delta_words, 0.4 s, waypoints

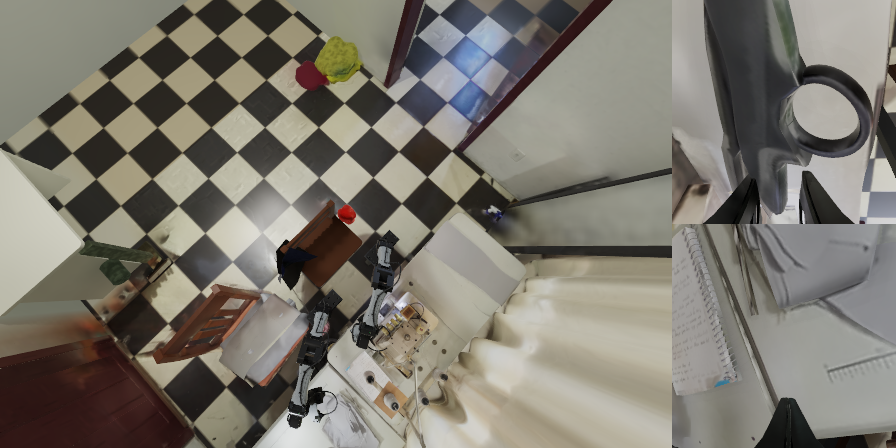R -61 1663 -449, 57 82 -7, -79 52 -32, 0. L 177 1741 -123, 18 98 4, -61 8 79, 22. Camera 1779, 0 97 23, 100 0 0

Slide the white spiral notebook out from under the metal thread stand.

R right 0 L left 5 up 65 away 40 tipnear 4 ccw 2 tipleft 2 close 5
